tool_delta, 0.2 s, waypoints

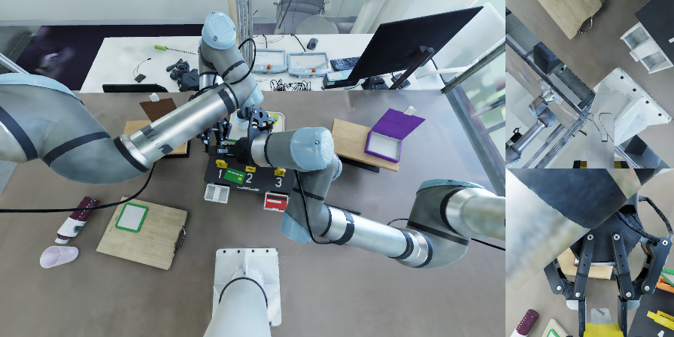R -106 462 229, -71 64 30, 71 64 30, 58. L -131 482 248, 0 42 -91, 71 64 30, 38. Camera 802, -1 94 35, 100 1 0

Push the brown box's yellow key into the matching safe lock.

R500500509500500500499 L500500500500500500463
